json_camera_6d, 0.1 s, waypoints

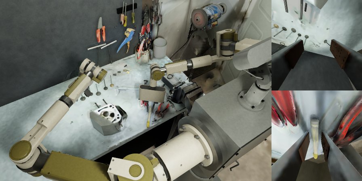R 91 120 1247, -4 81 59, 99 12 -11, 26. L -290 22 1049, -30 41 86, -57 65 -51, 59. Camera 1069, 0 -62 -78
{"right": {"position": [0.091, 0.120, 1.247], "rotation": [0.163, -0.574, 0.803, 0.986, 0.124, -0.112], "gripper": 0.026}, "left": {"position": [-0.290, 0.022, 1.049], "rotation": [0.766, 0.642, -0.038, -0.566, 0.645, -0.513], "gripper": 0.059}}

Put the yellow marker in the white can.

{"right": {"position": [0.090, 0.121, 1.247], "rotation": [0.157, -0.573, 0.804, 0.987, 0.120, -0.107], "gripper": 0.000}, "left": {"position": [-0.289, 0.023, 1.051], "rotation": [0.763, 0.645, -0.040, -0.569, 0.642, -0.513], "gripper": 0.060}}
